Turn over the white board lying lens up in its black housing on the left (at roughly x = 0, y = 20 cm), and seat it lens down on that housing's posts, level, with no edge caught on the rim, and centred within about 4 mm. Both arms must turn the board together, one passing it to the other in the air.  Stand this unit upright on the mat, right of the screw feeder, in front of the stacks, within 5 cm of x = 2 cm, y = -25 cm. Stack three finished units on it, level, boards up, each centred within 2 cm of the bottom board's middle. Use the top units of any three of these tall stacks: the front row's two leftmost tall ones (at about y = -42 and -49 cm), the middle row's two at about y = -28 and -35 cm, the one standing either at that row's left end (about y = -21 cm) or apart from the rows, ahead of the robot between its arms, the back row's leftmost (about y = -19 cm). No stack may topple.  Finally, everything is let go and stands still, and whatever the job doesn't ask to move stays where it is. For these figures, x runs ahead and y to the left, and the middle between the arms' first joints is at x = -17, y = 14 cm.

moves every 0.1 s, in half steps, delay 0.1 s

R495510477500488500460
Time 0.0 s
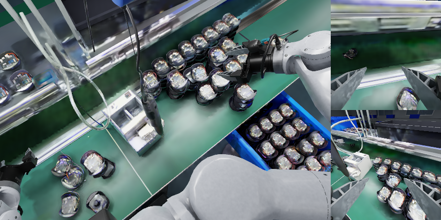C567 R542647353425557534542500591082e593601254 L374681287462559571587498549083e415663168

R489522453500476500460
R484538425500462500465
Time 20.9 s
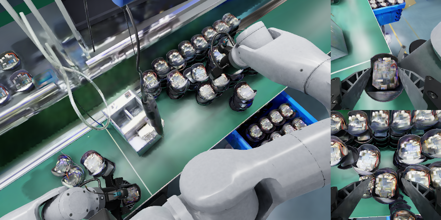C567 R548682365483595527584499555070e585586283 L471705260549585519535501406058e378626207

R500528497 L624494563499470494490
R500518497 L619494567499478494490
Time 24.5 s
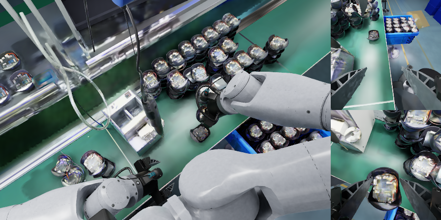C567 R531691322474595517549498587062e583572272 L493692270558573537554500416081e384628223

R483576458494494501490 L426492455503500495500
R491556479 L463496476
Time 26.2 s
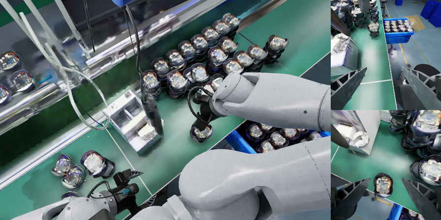C567 R525680324474596514552501585072e584572270 L484691265559571538554500416081e377622209

R451428615504524501500
R439460621503524502500
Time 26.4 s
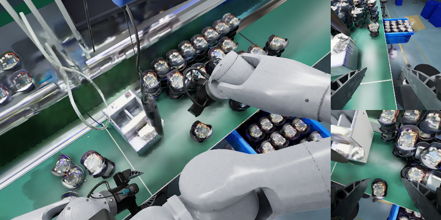C567 R522672336477596518561500580072e584575274 L484691265559571538554500416081e377622209

R432480624502526504500
R438494598501522506500
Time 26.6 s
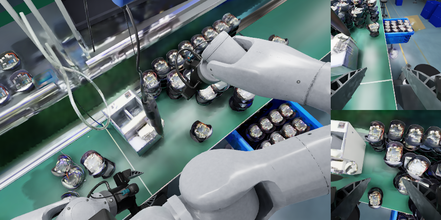C567 R517670349480596521569498573072e584583283 L484691265559571538554500416081e377622209

R449498576499516504500e475554570
R471500538499508502500e483524537
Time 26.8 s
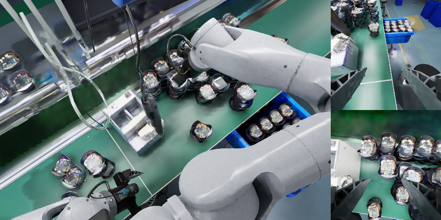C567 R512669355479595523572499569072e582588289 L484691265559571538554500416081e377622209

R491506509
R500504497
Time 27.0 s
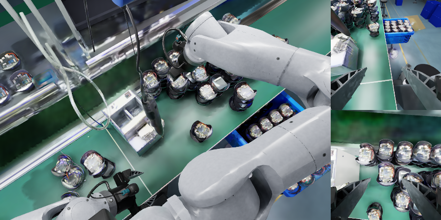C567 R510669358480595523574499568072e581590292 L484691265559571538554500416081e377622209

hold
hold
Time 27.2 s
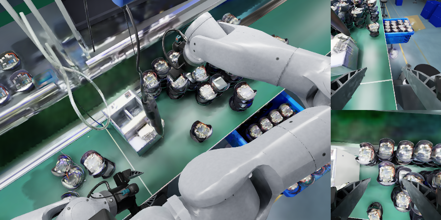C567 R510669358480595523574500568072e580591293 L484691265559571538554500416081e377622209

R493520507
R486540517
R482550519499498502500
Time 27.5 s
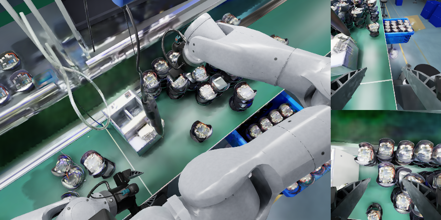C567 R510672359480595523574499568072e580592294 L484691265559571538554500416081e377622209

R482550515
R488544506
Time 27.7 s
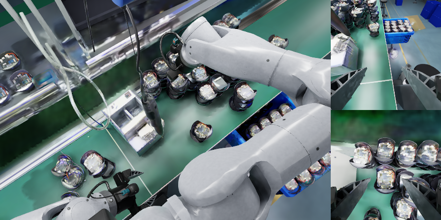C567 R508677362479595523573499568072e579597297 L484691265559571538554500416081e377622209

R494538501
R500532500
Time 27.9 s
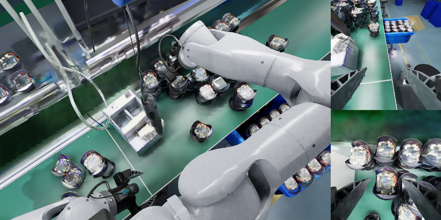C567 R507681362479595523573500568072e578599298 L484691265559571538554500416081e377622209

R501532498
R500520500
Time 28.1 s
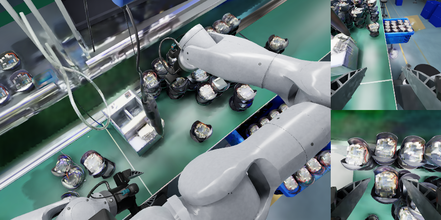C567 R507684362479595523573500568072e578600298 L484691265559571538554500416081e377622209

R500508497
hold
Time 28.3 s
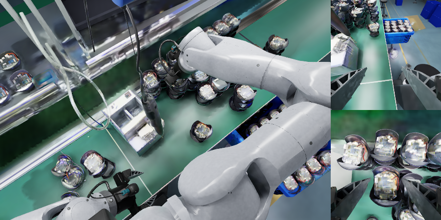C567 R507685362479595523573500568072e577600298 L484691265559571538554500416081e377622209

hold
R500500500500500500478
